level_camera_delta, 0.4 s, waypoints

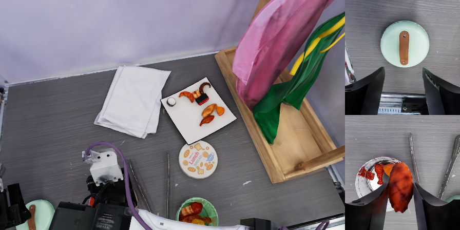R -140 617 77, -16 75 65, 97 -1 24, 38. L -428 667 10, -7 96 28, 96 -1 27, 57. Camera 769, 0 90 43, 100 0 0

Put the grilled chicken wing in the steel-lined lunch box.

R459512446492494502462 L500500500500500500501
